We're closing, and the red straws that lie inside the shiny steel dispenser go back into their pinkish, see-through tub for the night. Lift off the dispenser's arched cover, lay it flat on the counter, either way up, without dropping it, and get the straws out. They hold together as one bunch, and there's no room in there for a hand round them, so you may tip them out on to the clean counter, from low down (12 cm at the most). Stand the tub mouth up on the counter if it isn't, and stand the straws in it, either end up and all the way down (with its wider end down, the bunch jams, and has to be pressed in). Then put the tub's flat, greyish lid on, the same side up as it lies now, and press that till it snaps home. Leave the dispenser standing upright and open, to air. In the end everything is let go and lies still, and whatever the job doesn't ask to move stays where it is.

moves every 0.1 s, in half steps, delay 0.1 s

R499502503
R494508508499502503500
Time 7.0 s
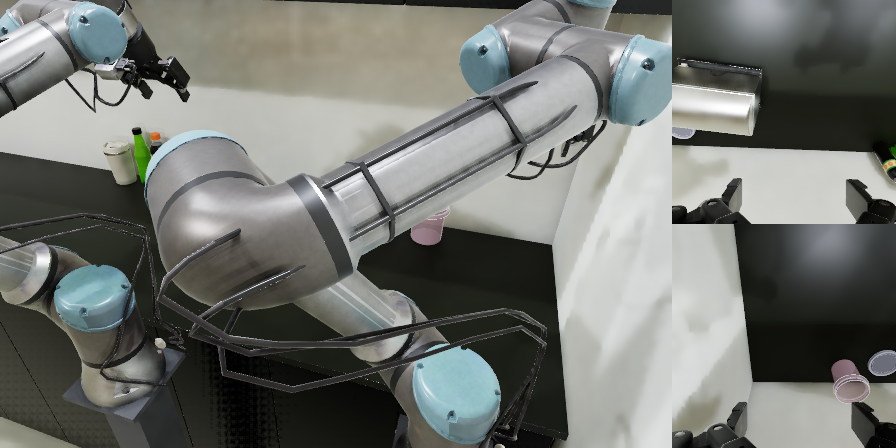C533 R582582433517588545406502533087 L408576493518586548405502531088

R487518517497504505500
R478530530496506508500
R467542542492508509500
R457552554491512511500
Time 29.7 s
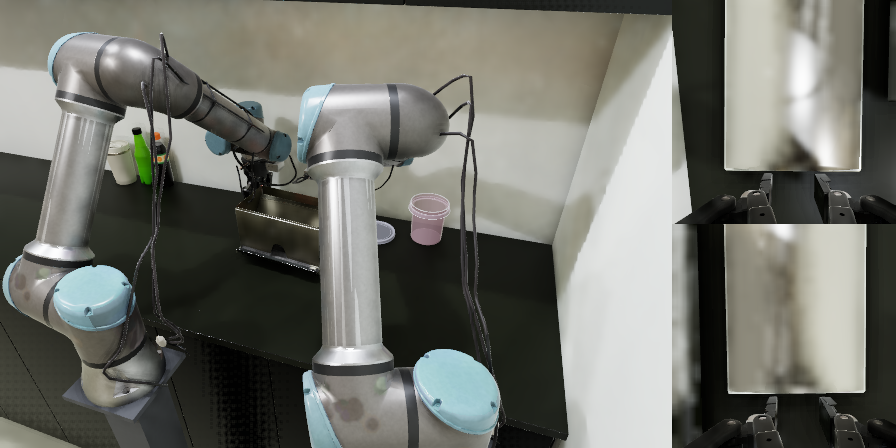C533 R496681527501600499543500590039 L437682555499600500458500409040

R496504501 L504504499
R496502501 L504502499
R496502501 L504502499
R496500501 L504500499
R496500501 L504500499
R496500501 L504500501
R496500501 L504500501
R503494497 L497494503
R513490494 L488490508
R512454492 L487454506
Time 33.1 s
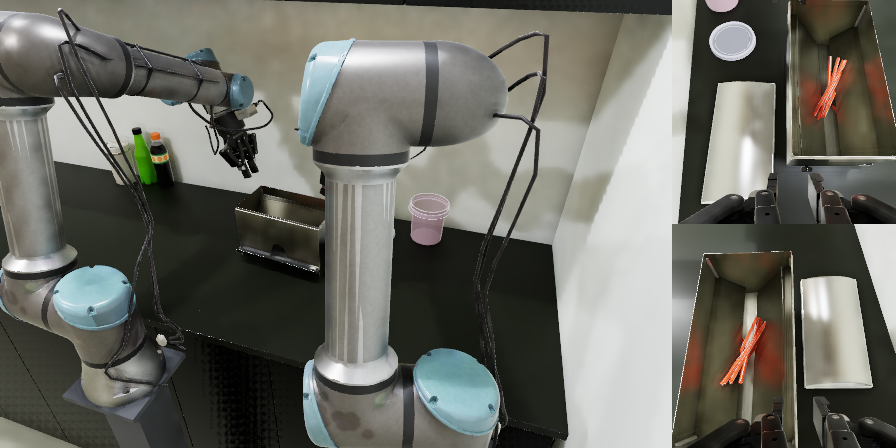C533 R489639504467593515542500591029 L439640528532593484458500409030

R482496464505500509500 L505496452497498490500
R482494464505500509500 L505496452497498490500
R481494462505500509500 L505496452497500490500
R481494462505500509500 L505494450497500490500
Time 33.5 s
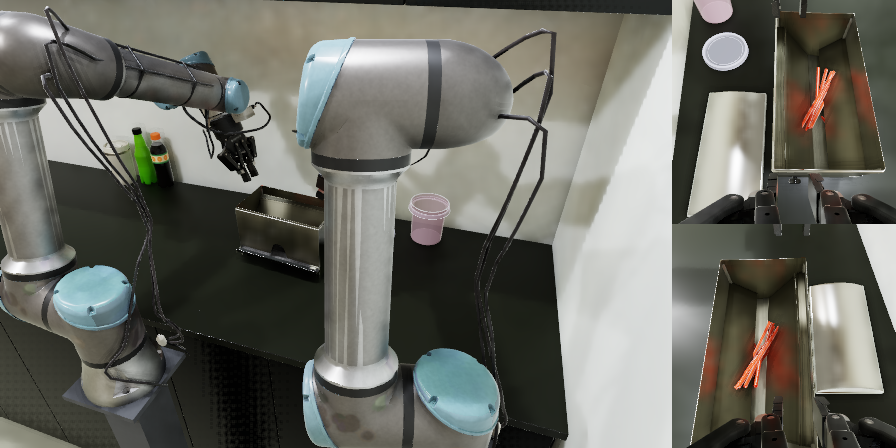C533 R486639500464592517542500591029 L440639522536592483458500409030

R479494463505500509500 L505494450497500490500
R482494464505502509500 L505494452497500490500
R482494464503502510500 L505494452497500490500
R482496464503502510500 L505494452495500491500
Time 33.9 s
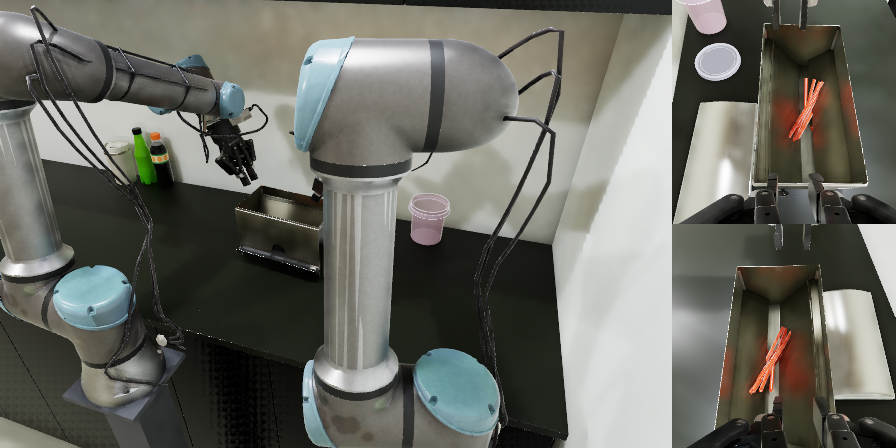C533 R484638495461590518542500591029 L440639516539590482458500409030

R482496464503500510500 L505496452495500491500
R480496464506500511500 L505496452495500491500
R480494464506500511500 L505496452497500490500
R480494464505500509500 L504496453497500490500
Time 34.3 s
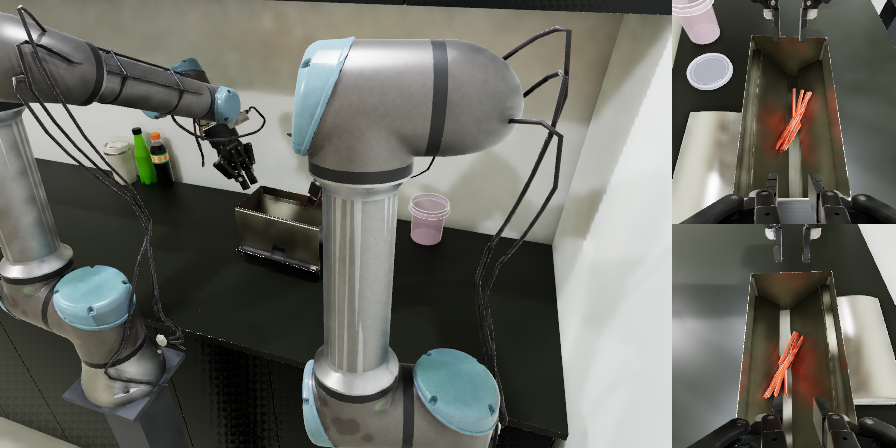C533 R481638491457588519542501591029 L441639510543588480458499409030

R483494466505500509500 L504494454497500490500
R487496473504500507500 L503496463498500492500
R488496475504500505500 L502496468498500492500
R491496478504502505500 L503496470498500494500
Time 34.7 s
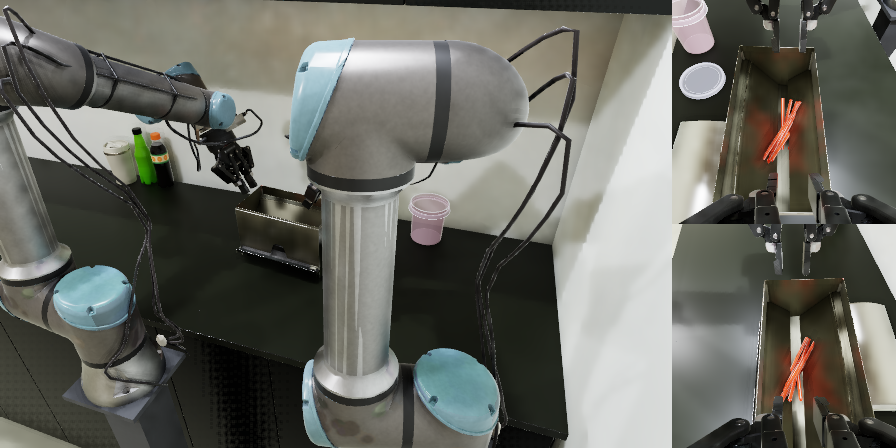C533 R479638487454586521542500591029 L442638505546586478458500409030

R491496478502502506500 L503496472498500494500
R489496478502502506500 L503496472
R489498480 L502496474498500494500
R492498482504500505500 L503496476
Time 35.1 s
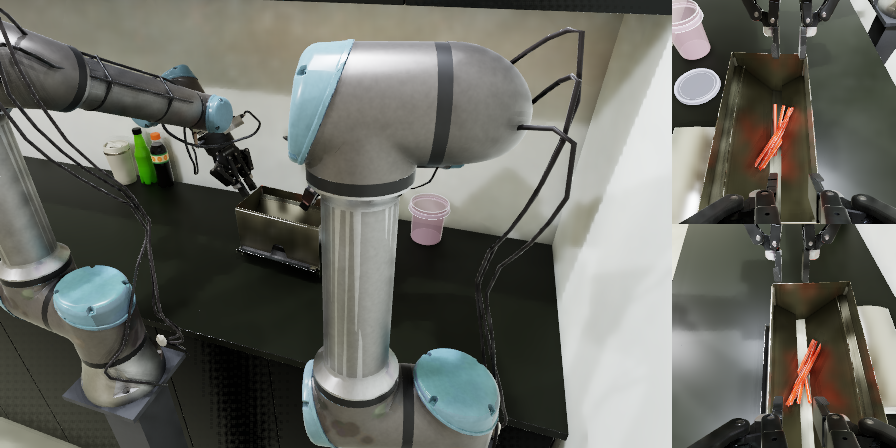C533 R477637484452585522542501591029 L442638501548585478458500409030

R493498483 L501496479
R493498485 L502496480499500496500
R494498487 L501496483
R494498487501500504500 L501496485499500496500
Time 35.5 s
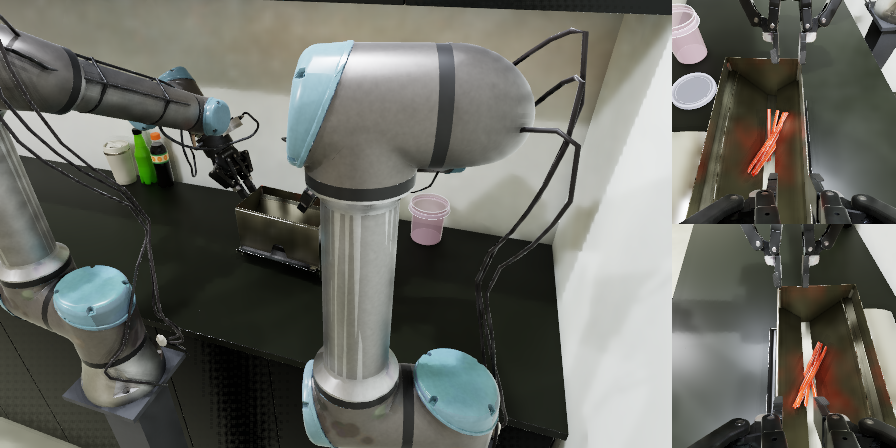C533 R476637483451584523542500591029 L442638499549584477458500409030

R494498489 L502496487
R494498489 L503496489
R497498490 L501496489
R497498490501500502500 L501498489499500496500
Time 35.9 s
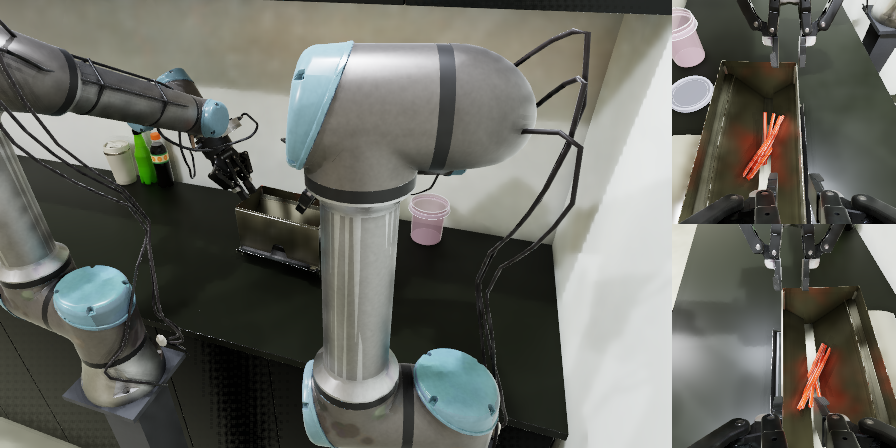C533 R476637481450584523542501591029 L442638497550584477458500409030

R498498492 L501498491
R498498492503500503500 L501498491
R498498492 L499498492
R498498492 L500496494
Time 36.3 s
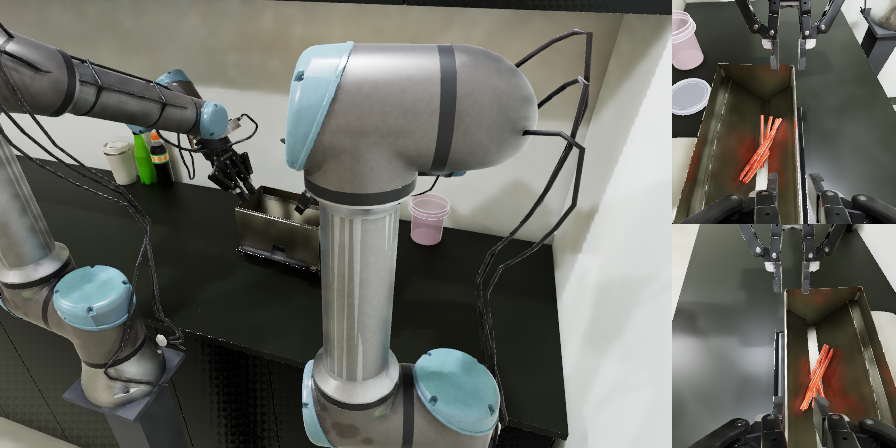C533 R475637480449583523542501591029 L443638496551583476457500409030

R498498494 L500496494
R498498494 L500496494
R498498494 L499496492499498498500
R498498494 L499498492
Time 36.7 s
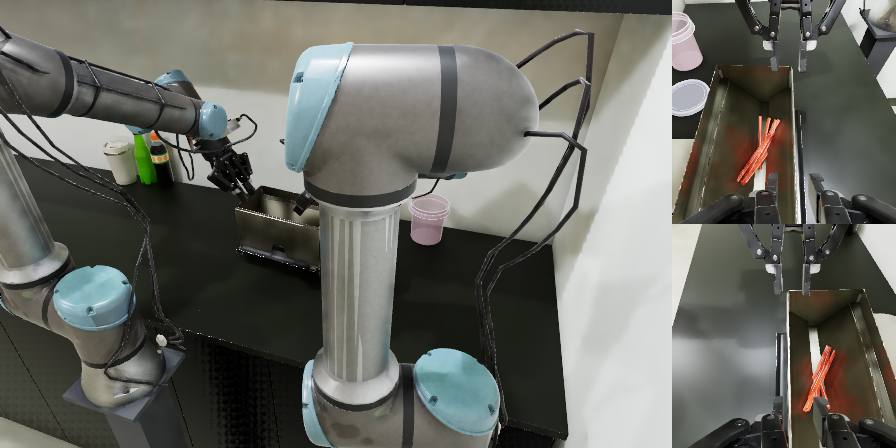C533 R475637480449583524542500591029 L443638495551583476458500409030

R498498492 L499498492
R498498492501500502500 L500498494
R498498494 L501498496
R499498496
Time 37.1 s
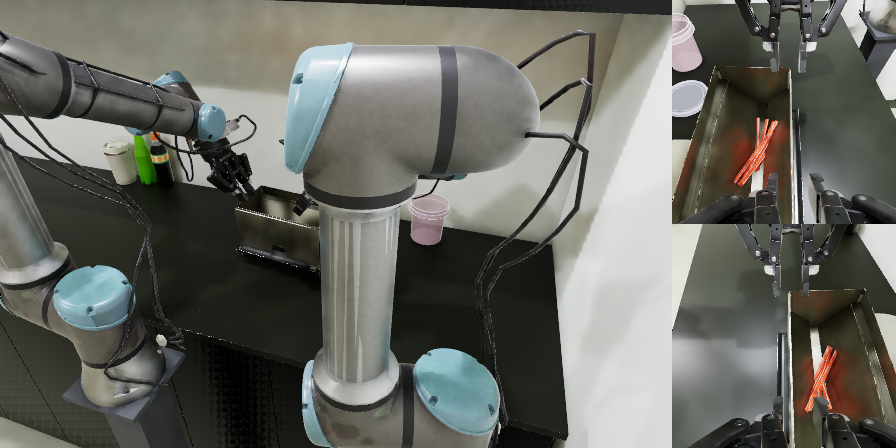C533 R474637479448582524542500591029 L443638494551582476458500409030

hold
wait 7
R500512500 L498512501
R498524501 L499524503
R498536501 L498536501
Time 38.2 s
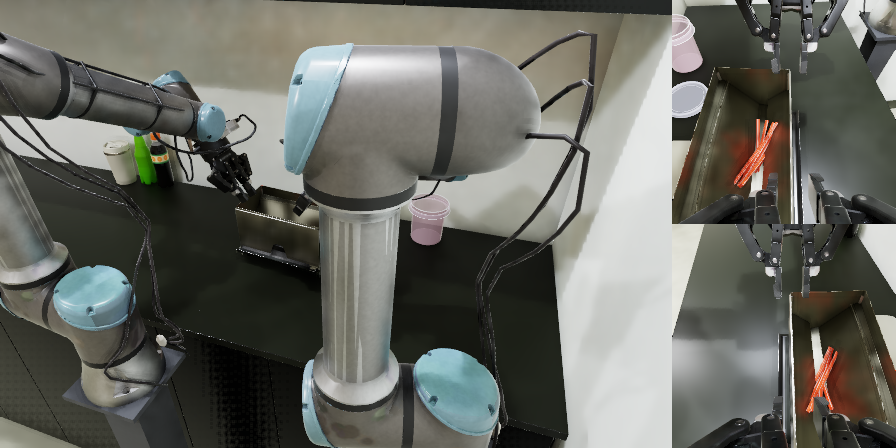C533 R474637479448582524542500591029 L443638494552582476458500409030

R498544501 L496542501
R496544501 L496544501
R496544501 L496544501
R496534501 L498536501
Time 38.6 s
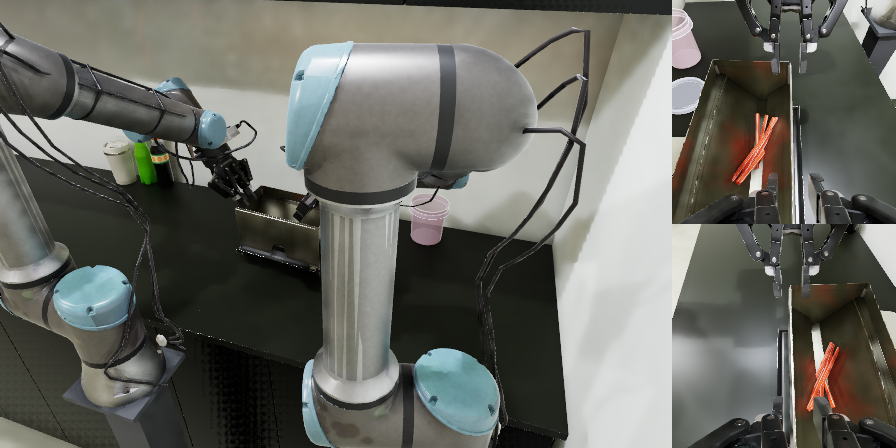C533 R474642479448582524542500591029 L443643494552582476458500409030

R497532499 L498532501
R497530499 L498530501
R497530499 L498530501
R497528499 L498528501
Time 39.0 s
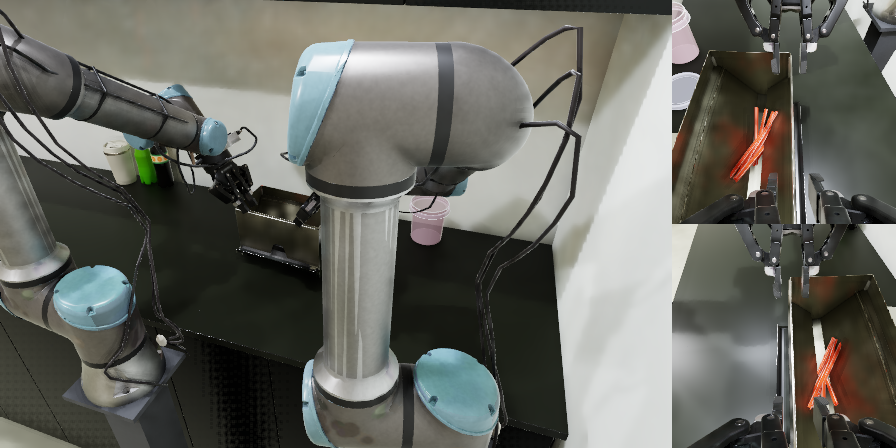C533 R474645479448582524542500591029 L443646494552582476458500409030

R497526499 L498528501
R497524499 L498524501
R497522499 L498524501
R497522499 L498522501
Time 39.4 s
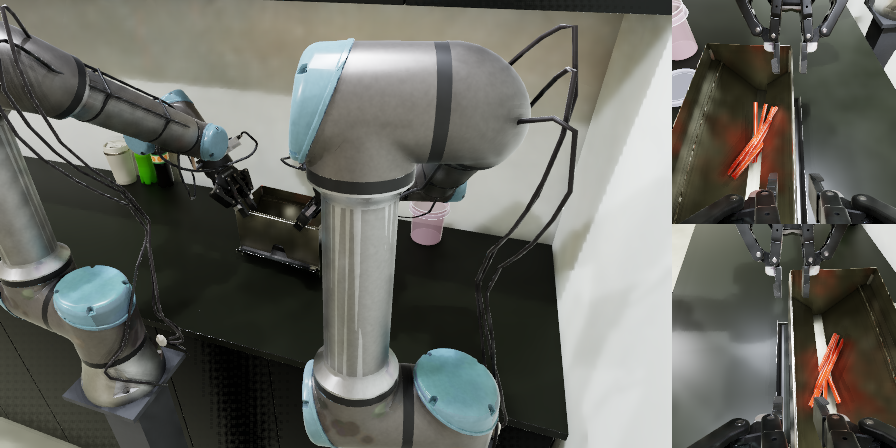C533 R474648479448582524542500591029 L442649494552582476458500409030

R496520501 L498520501
R496518501 L498518501
R497516499 L498516501
R497514499 L497514499
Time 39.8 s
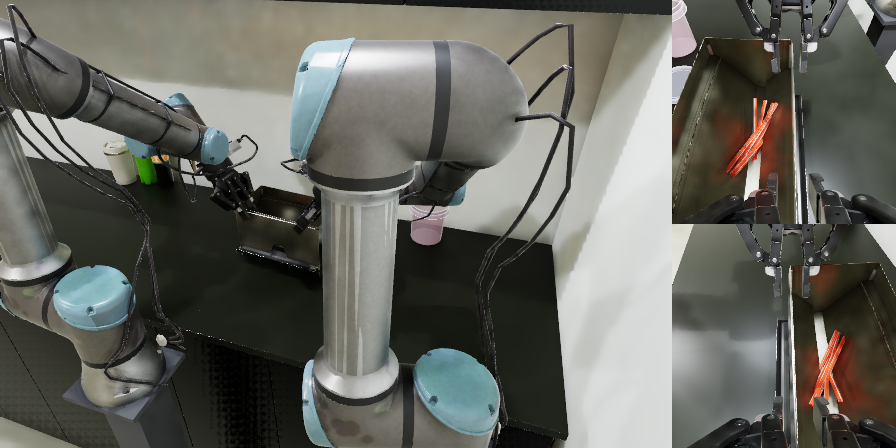C533 R474650479448582524542500591029 L442651494552582476458500409030

R497514499 L497514499
R497512499 L497512499
R497512499 L498512501
R497512499 L498512501
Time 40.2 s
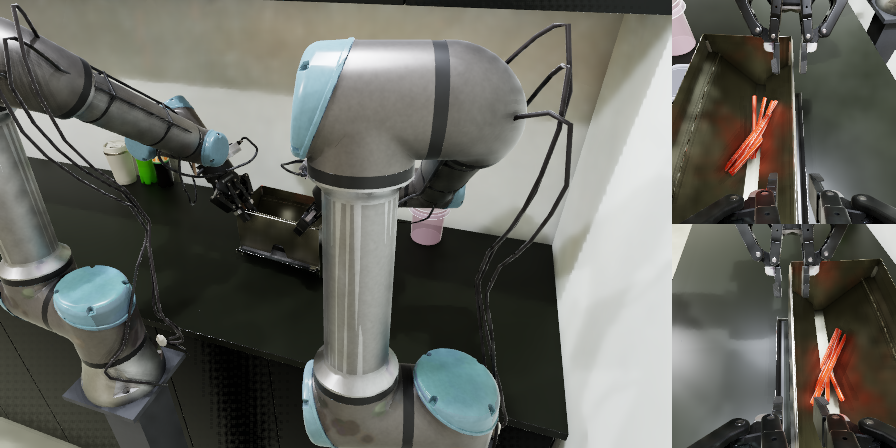C533 R474651479448582524542500591029 L442652494552582476458500409030

R497512499 L498512501
R497512499 L498512501
R497510499 L498510501
R497510499 L498510501
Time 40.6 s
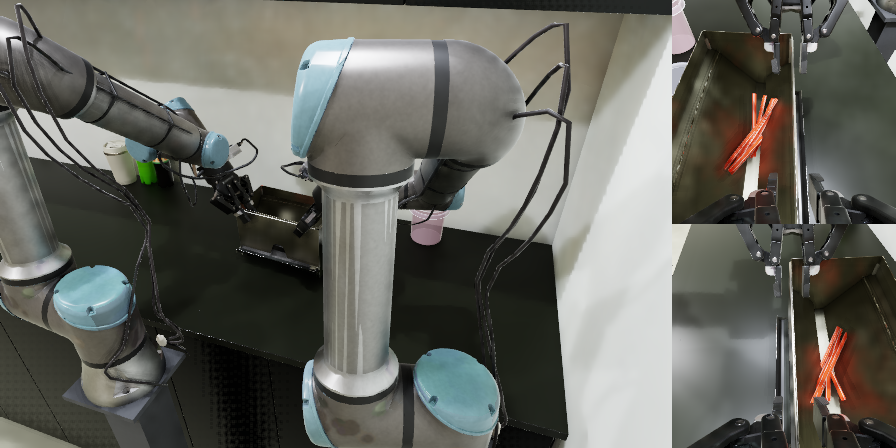C533 R474652479448582524542500591029 L442653494552582476458500409030

R497510499 L497510499
R497510499 L499510498
R499510498 L499512498
R499508498 L500510500
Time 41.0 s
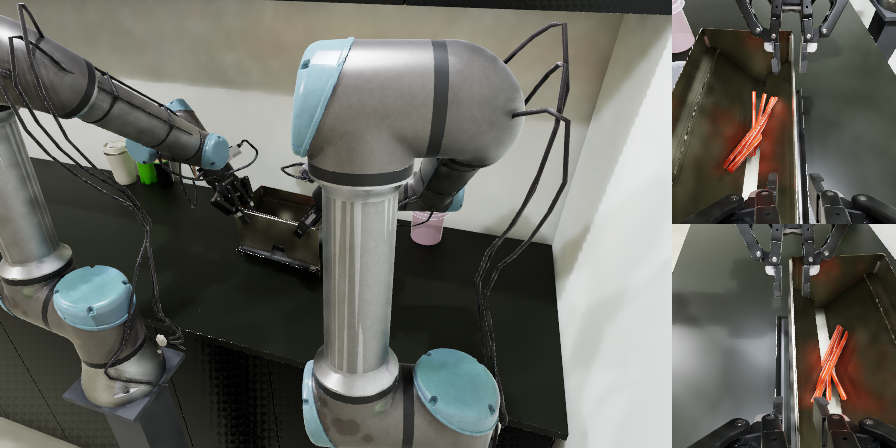C533 R474653479448582524542500591029 L442654494552582476458500409030

R499506498500500500470 L500508500499502498470
R499506498500500500470 L500506500499502498470
R498504501500500500470 L497504499500502500470
L498504501
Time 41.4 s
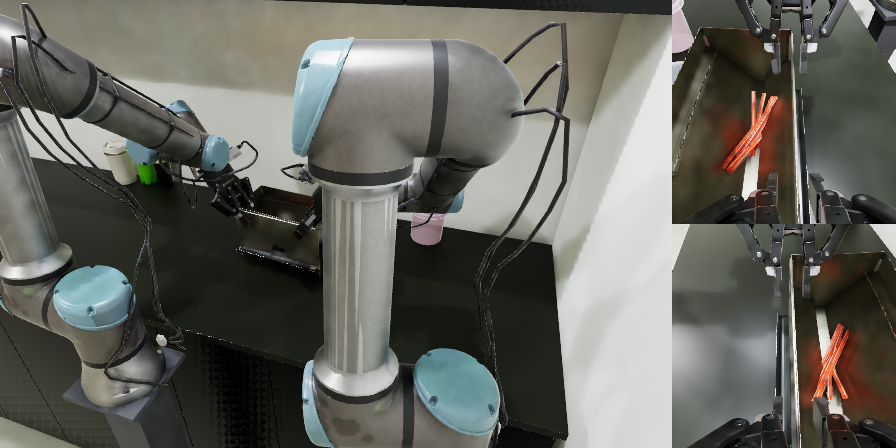C533 R474654479448582524542500591020 L442655494552582476458500409023

R498502501500500500479 L498504501498500501477
R500502500500500500494 L497504499498500501493
R500500500500500500493 L498504501498500501494
R499500498500500500493 L497504499498500501494
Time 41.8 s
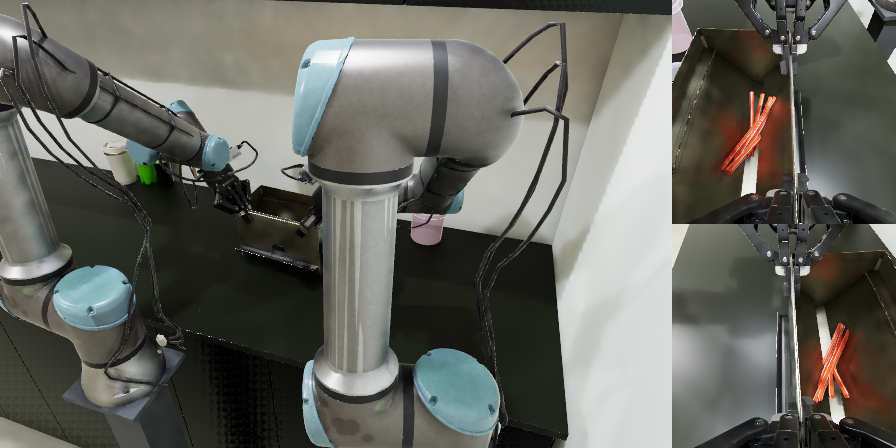C533 R474654479448582525542500591006 L442655494552582476458500409006

L497504499500500500494
hold
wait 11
R496474489483500507493 L496476489484500509494
R496446480469500514493 L494448481470500516494
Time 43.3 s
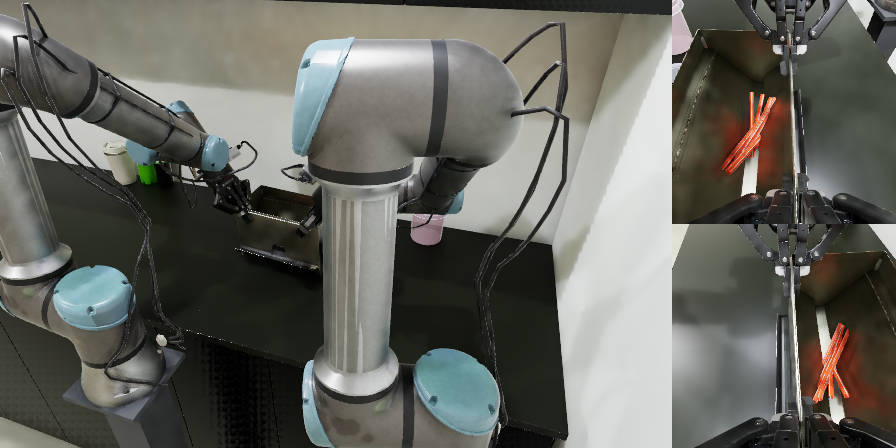C533 R473654479448582524542500591006 L442655494552582476457500409006

R493432471456500520493 L493434471457500522494
R495422470449500523494 L494424468449500525494
R495428466445500526494 L493430465445500526495
R495436464443500527494 L492438463442500527495
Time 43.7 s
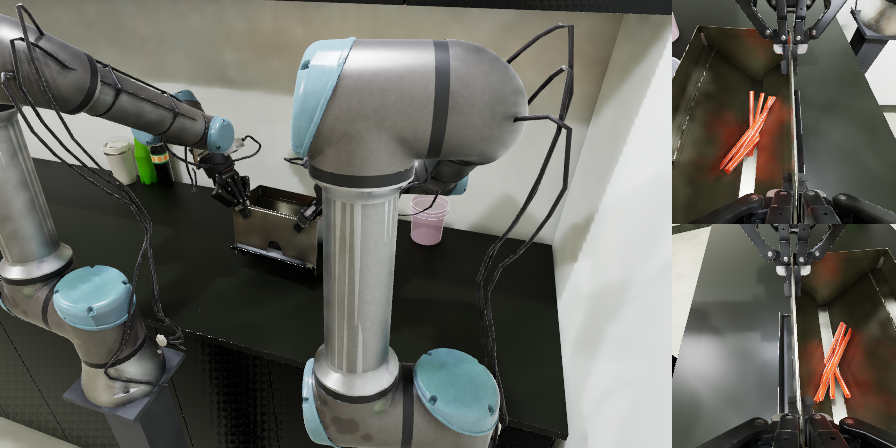C533 R472647476441580509541521589006 L441648491545580461458480411006

R494444462442500527494 L492448463442500527495
R494452462442502527494 L491454461440500528495
R494460462440502528494 L491462461440500528495
R494466462440502528494 L492468463440500530495
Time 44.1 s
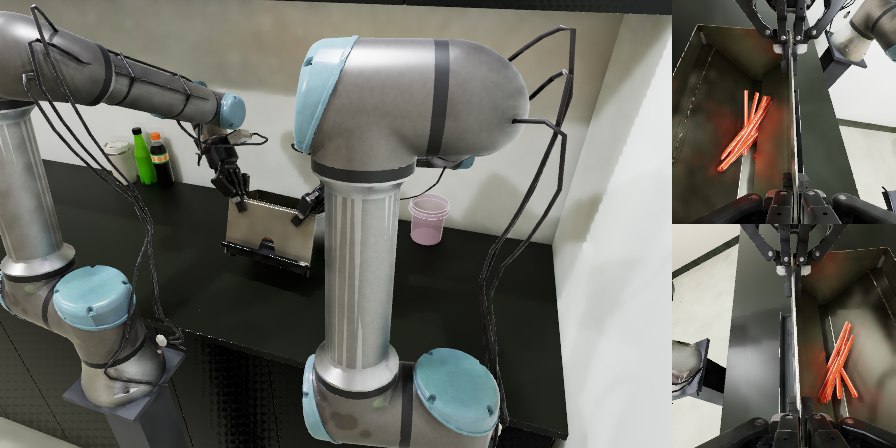C533 R471641471432573490537546580005 L440642486536572441462454420006

R495474464440502528494 L492476463440500530495
R495480464440500528494 L492484463440500530495
R493488465440500528494 L492492463440500530495
R493496465440500530494 L492498463440500528495
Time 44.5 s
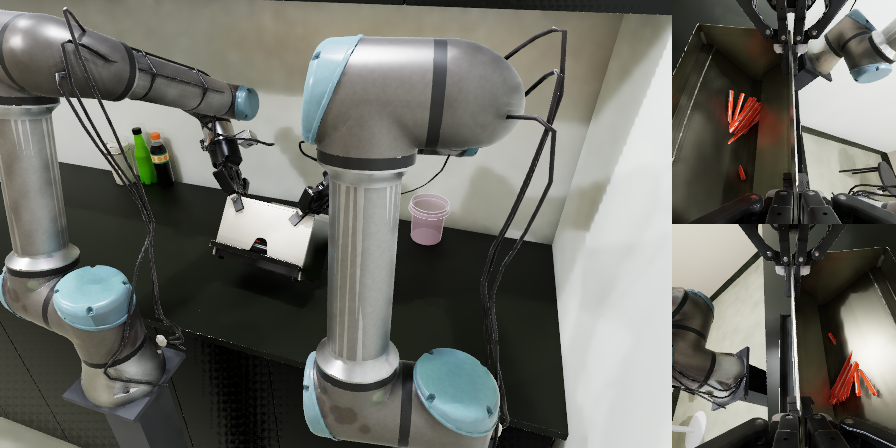C533 R470639467425562475532566568005 L439639482529561426468434432006

R493504465440502530494 L495506464440500528495
R495510466440502530494 L495512464440500528495
R495516466442502527494 L495518466442500527495
R496520468443500527494 L495524466443500527495
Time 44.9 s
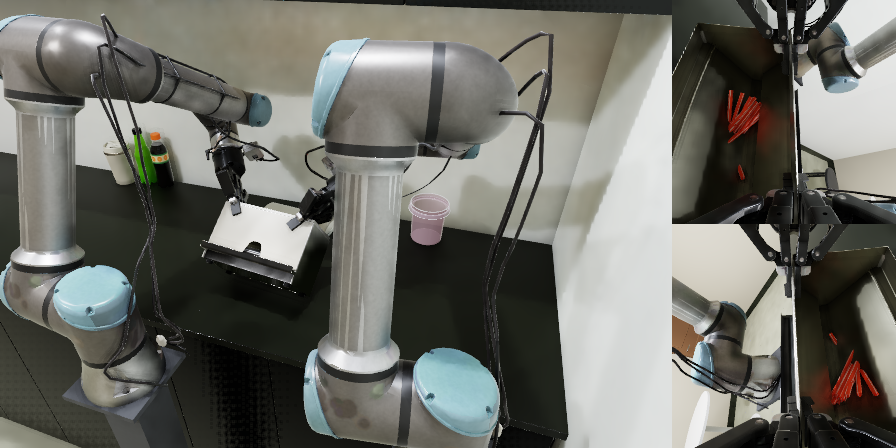C533 R469640462418541460521586546005 L438641477522541412478414454006

R496518474454500521494 L496522474454500521495
R496522476458500520494 L496524474458500520495
R497524478458500520494 L496528476460500519495
R497526478462500519494 L497528478462500519495
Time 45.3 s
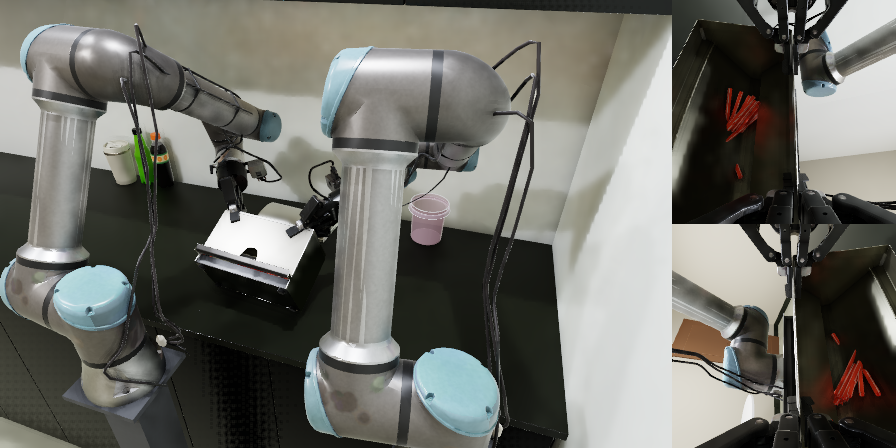C533 R469643458415525454513595528005 L437644473519525405487405472006

R498528480461500517494 L497530478462500519495
R498532480461500517494 L497534478464500518495
R498534480461500517494 L497536478464500518495
R499528484469502514494 L499530484471500514495
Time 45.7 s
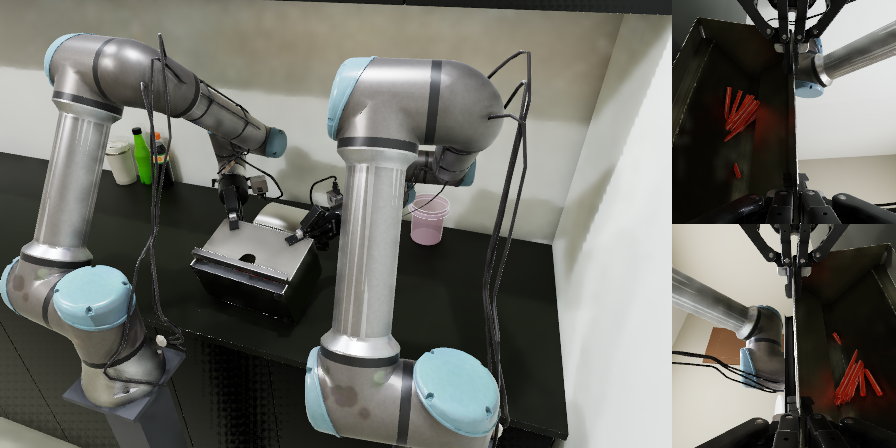C533 R468647456414511450506599512005 L437648471518511402494401488006

R498522480463502516494 L498524480463500516495
R496514476458502520494 L497518478458500520495
R498502482454500521494 L498506482454500521495
R498492488452500522494 L498494486452500522495
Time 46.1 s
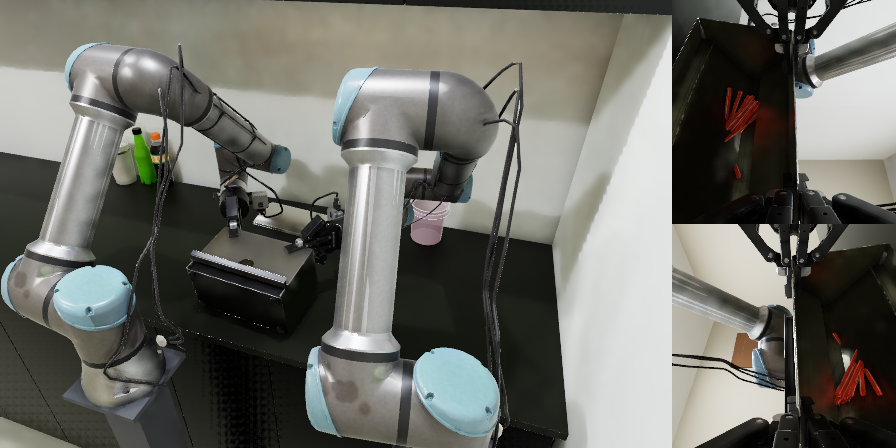C533 R468650453413497450499600496005 L436650468517497402502400503006

R500476494454500521494 L500480494454500521495
R501464497458500520494 L501468497458500520495
R502458499462500519494 L502462499462500519495
R502456499466500517494 L502460499466500517495
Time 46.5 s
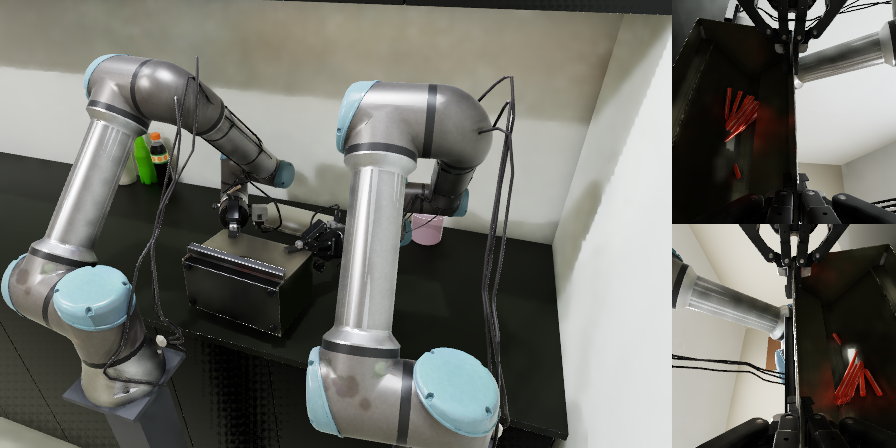C533 R468647452414481453490597478005 L436648467519480404510403522006

R503460501469500514494 L503462501469500514495
R501462502471500514494 L501466502471500514495
R501466502475500512494 L501470502475500512495
R501468502475500512494 L501472502476502512495
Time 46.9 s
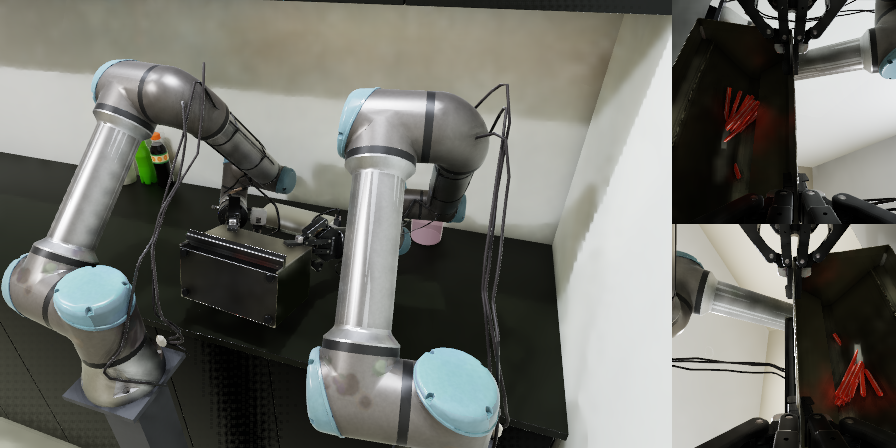C533 R468643452416469456484593466005 L436644467520469407516407534006

R501470502478500511494 L501474502478502511495
R501472502480500511494 L501476502480502509495
R501472502482500508494 L501476502482500508495
R502472499483500507494 L502476499483500507495
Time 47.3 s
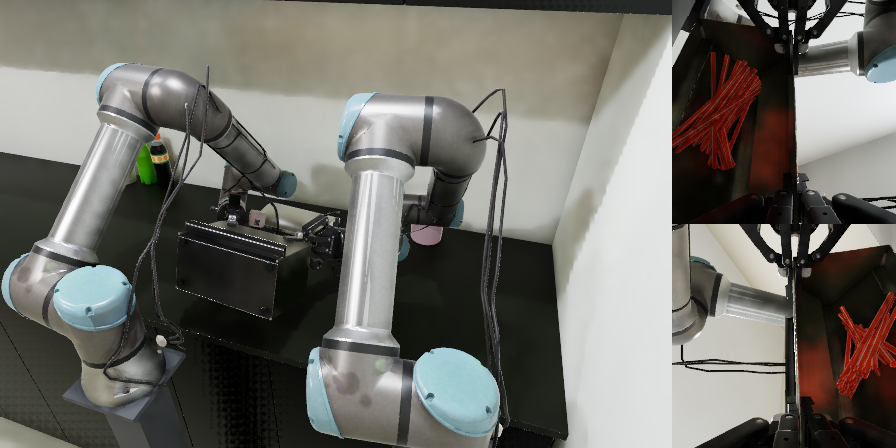C533 R468640452417462459480589458005 L436641467521462410520411542006

R502478499487500506494 L502482499487500506495
R502484499491498505494 L502488499491500505495
R502490499495498504494 L502492499
R500492500
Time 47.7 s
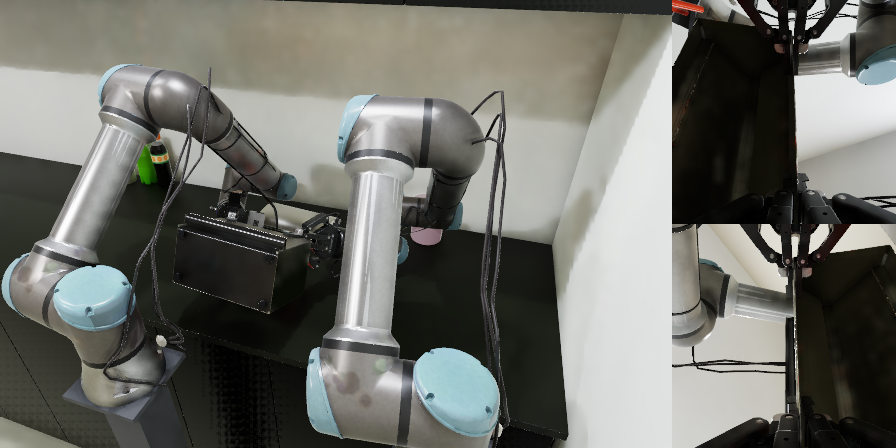C533 R468638452418459461478586454005 L436639467522459412521414546006

R500494500
R500494500
R500496500
hold
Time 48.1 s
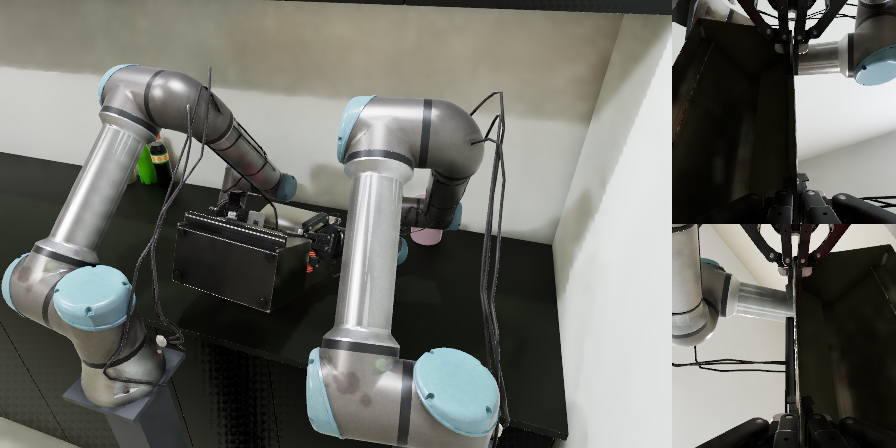C533 R468637452418458461478586453005 L436638467522458412522414547006

hold
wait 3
R490496503505502496494 L490498503506500498495
R479492507509502495494 L479494507511500494495
R468488510514502491494 L470490510517500493495
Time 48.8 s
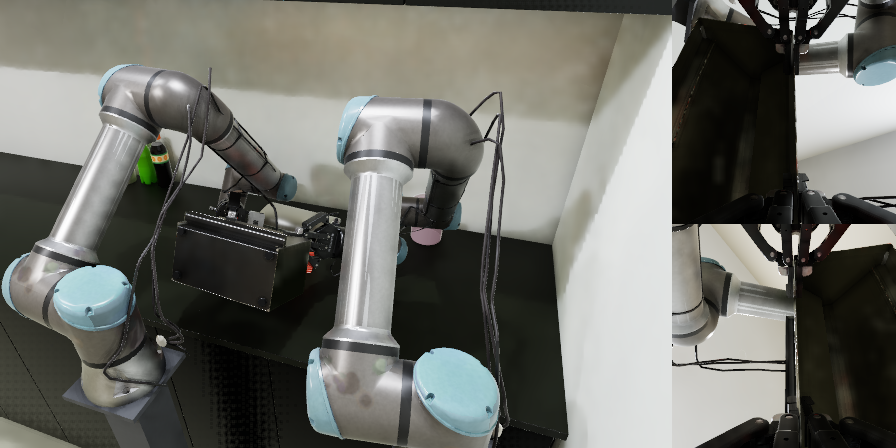C533 R467637452419458460478586453005 L436638467522458412522414547006

R468488512515502493494 L470490512517500493495
R466488513517500493494 L466488513518500492495
R463488514518500492494 L463488514518500492495
R461486515520500489494 L461486515520500491495
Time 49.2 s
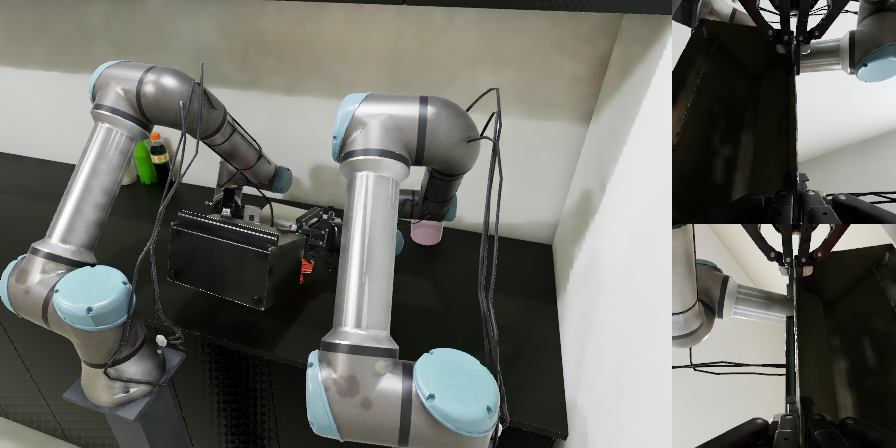C533 R464635454417462458480588458005 L432637468521462410520411542006

R466488513518500492494 L466488513517500493495
R464488514518502492494 L464488514518500492495
R463488514518502492494 L463488514518500490495
R459488515520502491494 L459488515520500489495
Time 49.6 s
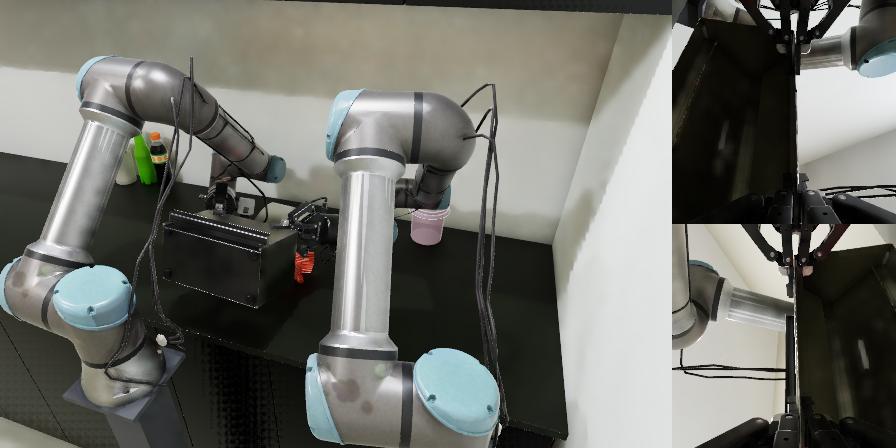C533 R460634455416468456483592464005 L428635470520468407517408536006

R466490513517502493494 L466490513517500493495
R465492516520502489494 L464492514520500491495
R463494516522500489494 L463492514522500491495
R459494517525500488494 L459494515525500488495
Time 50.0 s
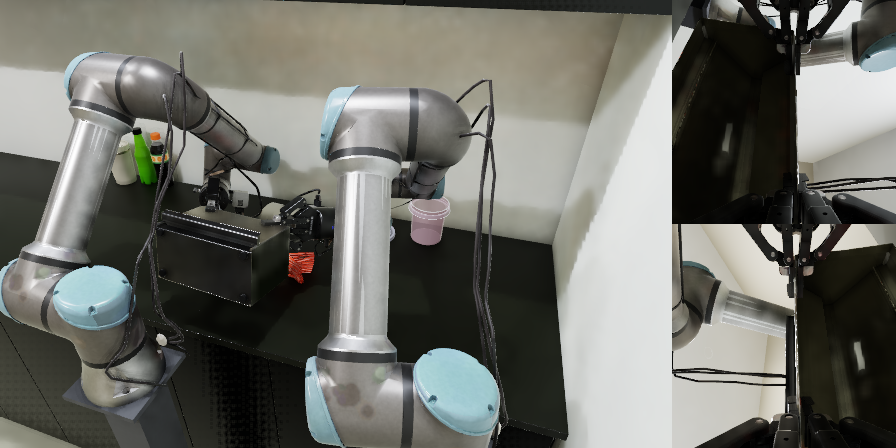C533 R455633457415475454487595472005 L423634472519475405514405528006

R465496516522500491494 L464496514522500489495
R465500516525502488494 L464500514525500488495
R463504516527502487494 L463502514529500486495
R459506517533502485494 L459506515533498485495
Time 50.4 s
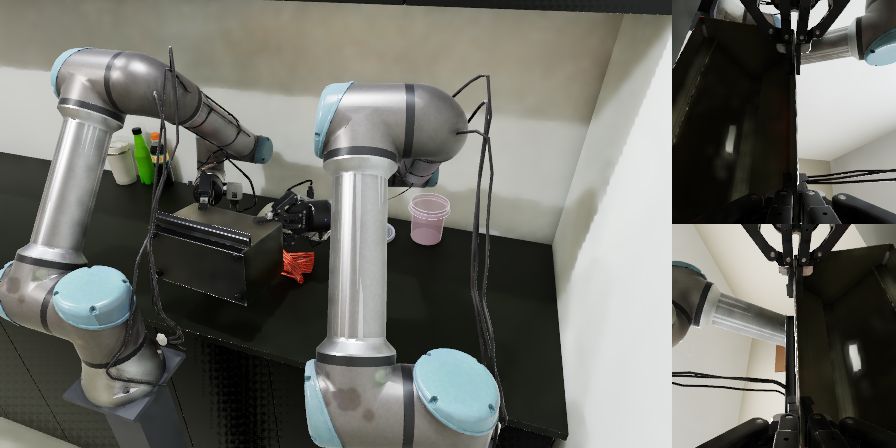C533 R450632458414483451492598481005 L419634473517483403509402519006

R467506515527502487494 L466504513527498487495
R465502516529502486494 L464502514529498486495
R463498516531502486494 L463498514531500486495
R459496517533502485494 L459494515535500484495
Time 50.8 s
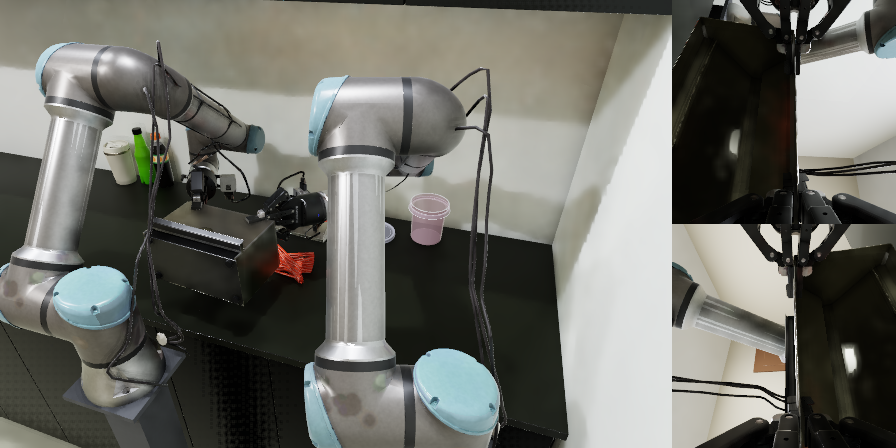C533 R446633460414494450497600493005 L415634475517493402504400507006

R467494515528502489494 L466494513529500486495
R458482520535502484494 L457482518536500482495
R450470522541502483494 L450470520542500480495
R441462525550502478494 L440462524549500476495
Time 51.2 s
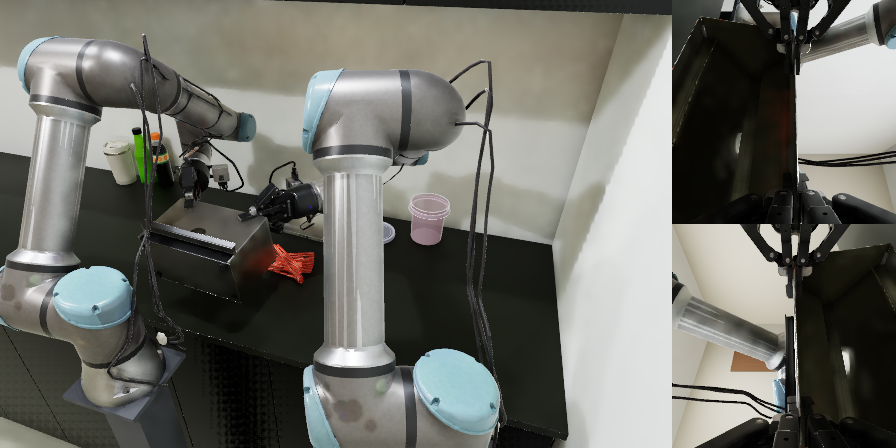C533 R441632461414506450503600506005 L410633476517506402497400494006

R435458527555502476494 L435456525555500474495
R439462526551502477494 L438460524553500475495
R443466525548502478494 L442466523548500478495
R449470523543502482494 L448472521544500480495
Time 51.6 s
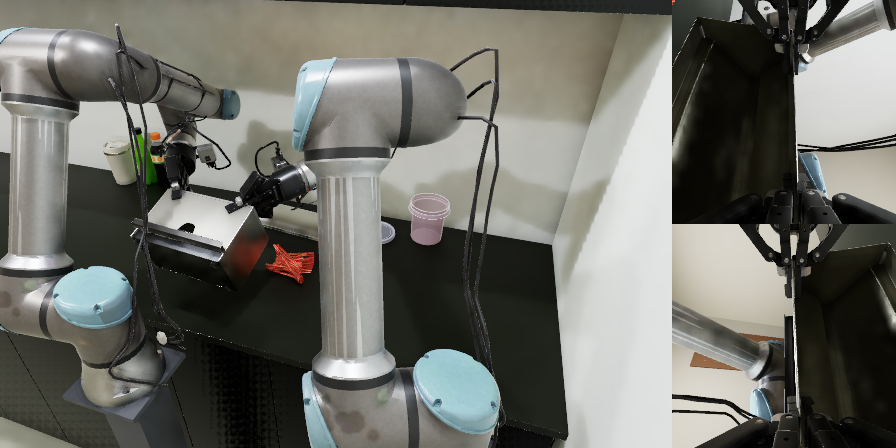C533 R434628464415525453513595527005 L403628479519524405487404473006

R460476519533500485494 L459478517535500484495
R462480519534500487494 L461482517533500485495
R462484519534500487494 L461484517533500485495
R458486520536502486494 L457486518537500484495
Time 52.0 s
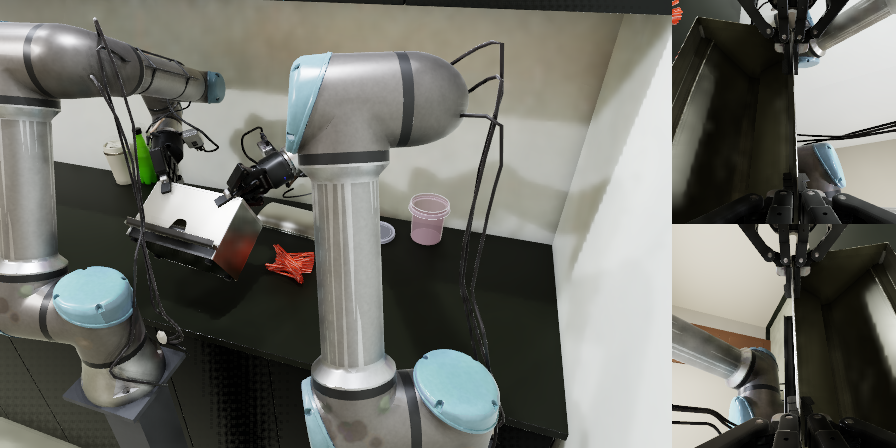C533 R430625466417536457519590539005 L398626481521535409482410461006

R466488517530502488494 L465490516529500486495
R464494518530502488494 L463496516531500486495
R464502518532502488494 L463502516531500486495
R460506519533500485494 L459508517535500484495
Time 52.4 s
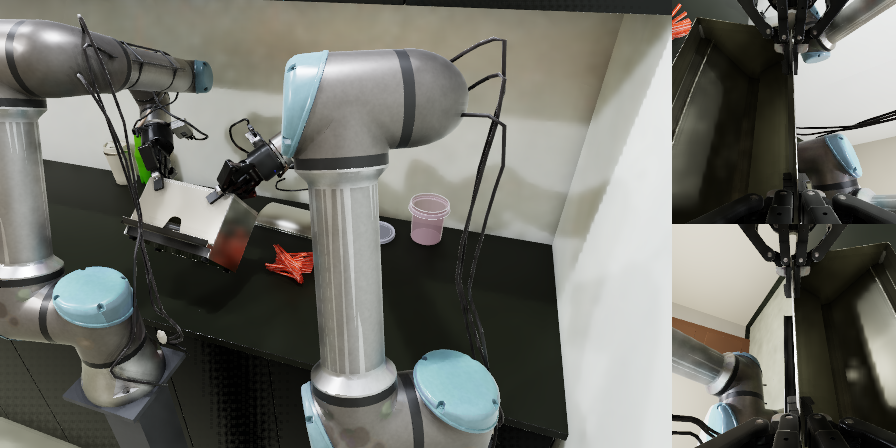C533 R425625468420547463524582551005 L393625483523546415476417449006

R468506517528500489494 L466508513529500486495
R465510516530500488494 L464512514529500486495
R465512516530502488494 L464514514529500486495
R463516516532502488494 L463518514531500486495
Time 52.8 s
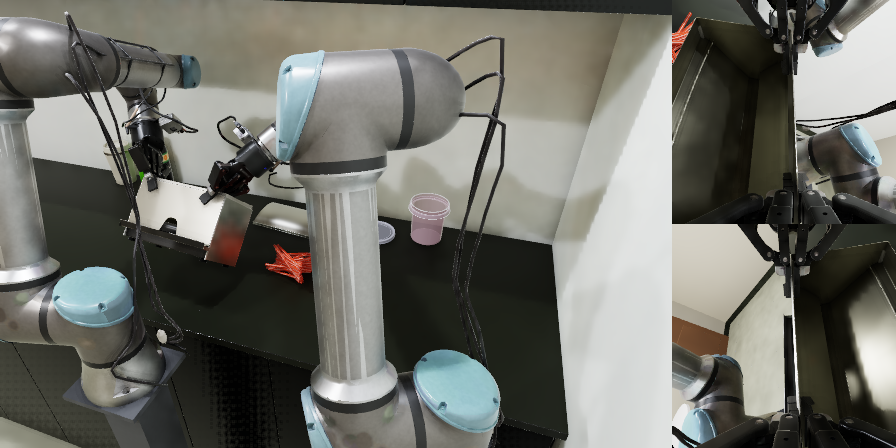C533 R420626470423556469529574561005 L389627485526555421472426439006

R467514515530502488494 L466516513529500486495
R466516517530500488494 L464518514529500486495
R466518517530500488494 L465520516531500486495
R464520518532500488494 L463524516533500485495
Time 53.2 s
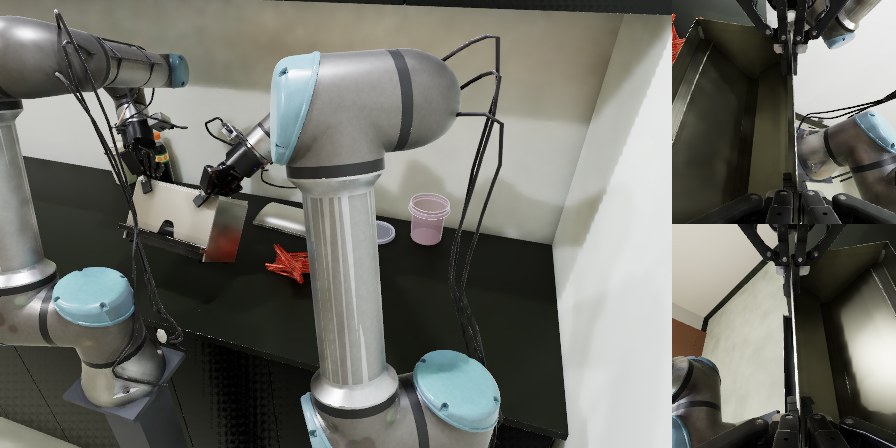C533 R416628471426563476533564569005 L385629486530562428468435431006

R466520517530500488494 L465522516529500486495
R475528512534500487494 L474530511533500485495
R484534509537500486494 L483534506537500484495
R491536505536500486494 L489536504537500484495
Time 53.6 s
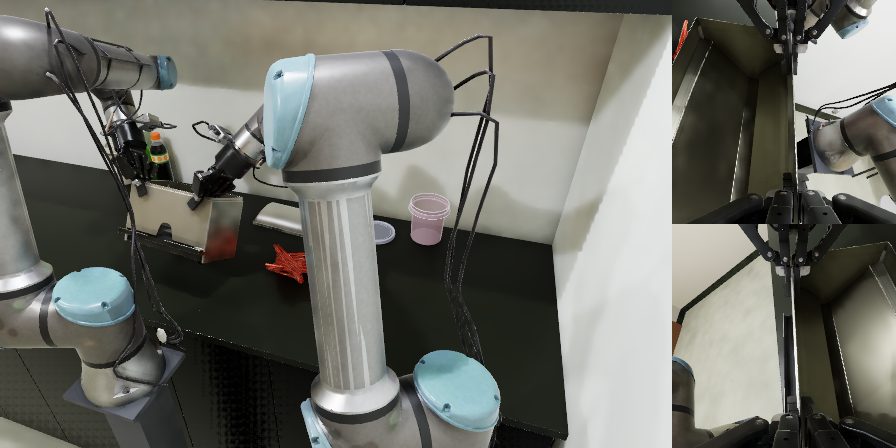C533 R413632473430570485536553577005 L381633488534569436464447423006

R495538504537502486494 L494538502539500483495
R496538501537502486494 L496542501539500483495
R498540501537502484494 L498544501539500483495
R498532501530500488494 L498536501531500486495
